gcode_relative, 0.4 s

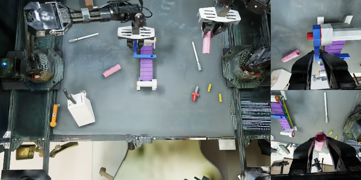R 77 -250 211, -26 17 -95, 1 -98 -18, 24. L 77 32 72, -25 1 -97, -3 -100 0, 11. Camera -291 28 1039, 18 1 -98, -1 -100 -1

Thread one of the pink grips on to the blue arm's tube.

T1 G91 G1 X-5.9 Y18.6 Z-9.3 A-1.9 B-1.1 C-16.5 S0.0
T2 G91 G1 X0.0 Y0.0 Z0.0 A0.0 B0.0 C0.0 S0.0
